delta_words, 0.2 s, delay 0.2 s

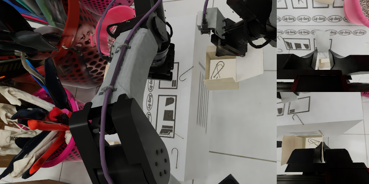R -124 735 291, -85 52 1, 10 14 99, 2. L -255 650 233, -46 89 2, 9 3 100, 42. Camera 697, -45 86 24, 89 46 0

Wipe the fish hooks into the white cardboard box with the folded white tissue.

R left 1 down 4 near 28 cw 3 tipright 2 close 2 L left 1 down 14 near 6 tipnear 1 close 42
